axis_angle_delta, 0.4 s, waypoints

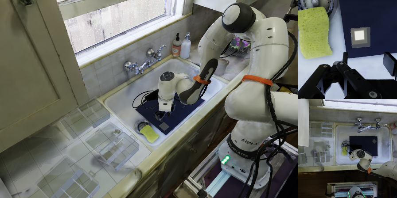R 426 6 -70, 0 -4 -100, -8 -100 4, 61. Camera -49 565 868, 51 -46 -73, -67 -74 0

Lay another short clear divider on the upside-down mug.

position: 0.7 -0.6 -4.9; rotation: 0.26 -0.18 0.95 4.6; gripper: 6.1
